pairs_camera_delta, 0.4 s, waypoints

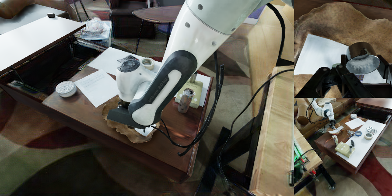R -71 120 696, -4 65 76, -96 -25 16, 53. Camera 673, 4 -64 -76

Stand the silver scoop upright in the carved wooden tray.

position x=-5 y=-1 z=+0 rotation rx=+0.0 ry=+0.6 rz=+0.7 grip=-40
